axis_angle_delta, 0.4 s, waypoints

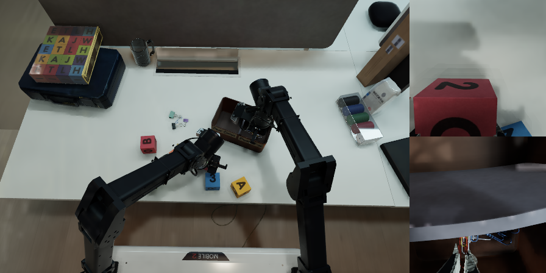R 479 -177 56, 8 1 -100, 91 -41 7, 6. L 354 16 58, 31 -10 -94, -30 -95 0, 43. Camera 55 -1 895, 42 2 -91, 3 -100 0

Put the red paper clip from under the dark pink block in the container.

right position: 0.2 0.1 -1.1; rotation: 0.50 0.65 -0.57 0.9; gripper: 0.0
left position: 0.0 0.2 -1.6; rotation: 0.67 0.00 0.75 0.8; gripper: 3.9
